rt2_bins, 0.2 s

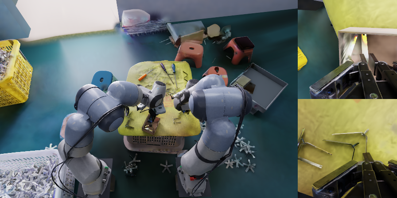R 396 -330 28, -9 -7 -99, 56 -83 1, 1. L 298 -49 46, -38 17 -91, 83 -37 -42, 12. Camera -190 -26 1188, 52 -1 -85, -2 -100 0

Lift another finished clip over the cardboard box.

0 129 128 139 128 128 128 255 123 130 131 127 127 127 219
